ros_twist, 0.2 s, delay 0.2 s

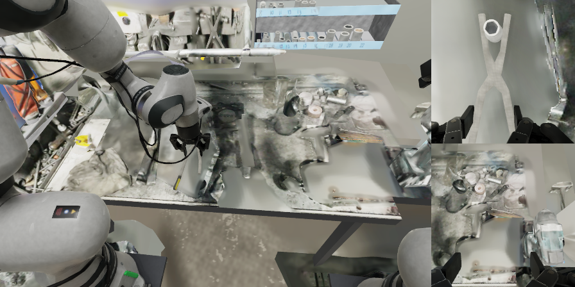R 350 -389 390, 49 -2 -87, 1 -100 2, 89. L 438 191 12, -1 0 -100, 7 -100 0, 56. Camera -100 1 699, 65 12 -75, 11 -99 -7

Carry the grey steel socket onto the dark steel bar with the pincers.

right_twist: {linear: {x: 0.000, y: 0.000, z: 0.000}, angular: {x: 0.00, y: 0.00, z: 0.00}}
right_gripper: {position: 0.089}
left_twist: {linear: {x: -0.009, y: -0.002, z: 0.059}, angular: {x: -0.01, y: 0.01, z: 0.00}}
left_gripper: {position: 0.016}
